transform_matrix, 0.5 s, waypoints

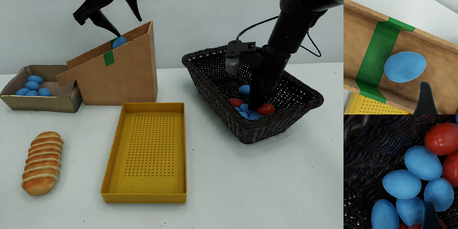R 486 -164 53, 2 15 -99, 97 -26 -2, 37. L 564 120 207, 35 -37 -86, 32 -82 48, 49. Camera 29 13 416, 75 2 -66, 1 -100 -2
right matrix: 0.260 0.965 0.019 0.486 0.954 -0.260 0.147 -0.164 0.147 -0.020 -0.989 0.053; gripper: 0.037
left matrix: 0.881 0.323 0.347 0.564 0.444 -0.818 -0.366 0.120 0.166 0.477 -0.863 0.207; gripper: 0.049

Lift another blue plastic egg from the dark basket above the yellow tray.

right matrix: 0.243 0.969 0.032 0.489 0.958 -0.245 0.149 -0.154 0.153 -0.006 -0.988 0.027; gripper: 0.036
left matrix: 0.845 0.449 0.288 0.517 0.534 -0.702 -0.472 0.122 -0.010 0.553 -0.833 0.245; gripper: 0.050
